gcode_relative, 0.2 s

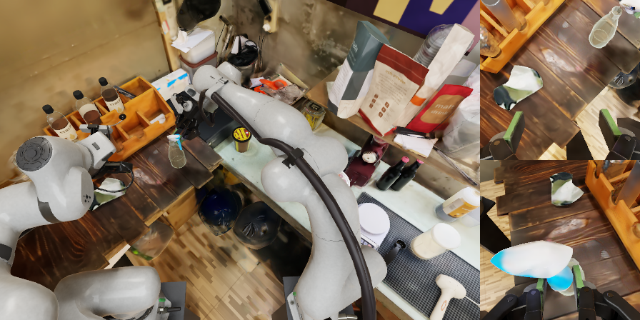R 543 184 291, -36 66 -66, 88 48 -1, 29. L 344 349 384, 46 0 -89, -4 -100 -2, 86. Camera -127 -23 1100, 57 -3 -82, -4 -100 1

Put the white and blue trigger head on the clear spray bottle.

T1 G91 G1 X0.9 Y9.3 Z-1.0 A0.0 B0.0 C0.0 S0.3
